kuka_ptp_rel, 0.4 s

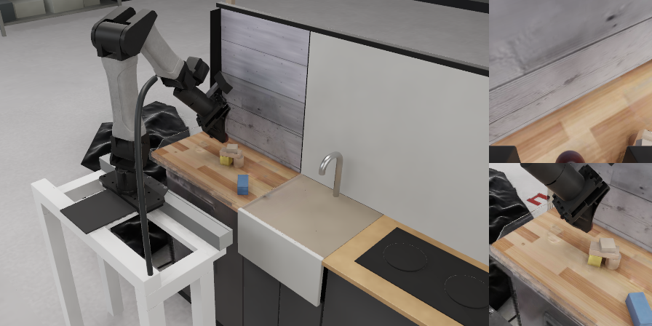R joints 18 90 39 -5 32 38, 331 40 49, 63 -34 -70, -49 -87 -1, 27. Camera -515 -940 714, 60 62 -50, 72 -69 0

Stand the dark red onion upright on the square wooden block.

PTP_REL {A1 -7.19, A2 -19.44, A3 -0.77, A4 -15.29, A5 -4.54, A6 -6.15}
GRIP(0.0)
